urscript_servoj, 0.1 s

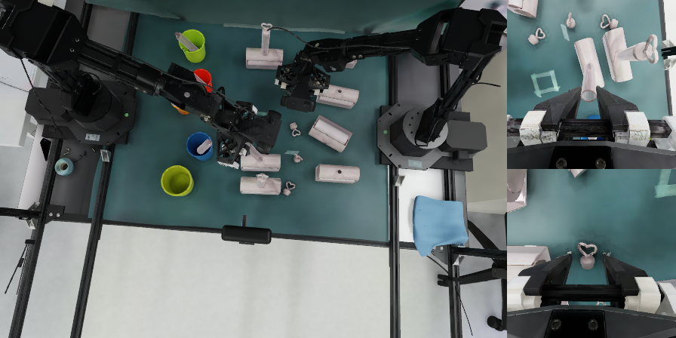R joints -18 15 26 -1 50 -100, 118 -123 18, 0 -1 -100, 13 99 -1, 45. L joints -13 8 10 0 51 0, -107 13 151, -9 -35 -93, -97 23 1, 20. Camera -315 -9 901, 20 1 -98, 8 -100 1
servoj([-0.3188, 0.2532, 0.4561, -0.0212, 0.8647, -1.7464]) # right
rq_move(82) # right
servoj([-0.2305, 0.1374, 0.1699, -0.0011, 0.8839, -0.0068]) # left
rq_move(178) # left

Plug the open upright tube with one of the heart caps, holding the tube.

rq_move(83) # right
servoj([-0.2336, 0.1776, 0.1022, 0.0012, 0.9597, -0.0042]) # left
rq_move(255) # left
